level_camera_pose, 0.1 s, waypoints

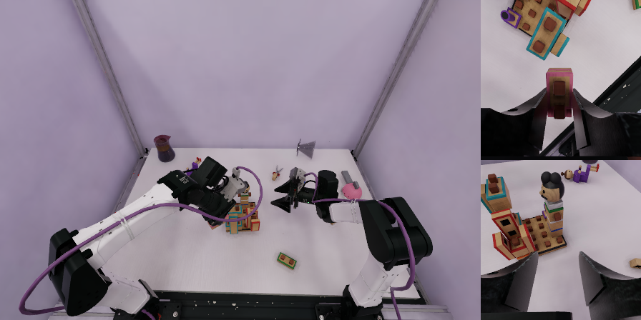R 131 697 491, -94 13 32, 32 -1 95, 57. L -75 639 365, 41 87 27, 57 -1 -82, 31. Camera 825, 0 71 70, 100 1 0
R533674373406513532532499595057 L481660341541587527557499418031

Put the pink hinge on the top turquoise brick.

R533674373406514532533499595057 L492652353555583506510501400000
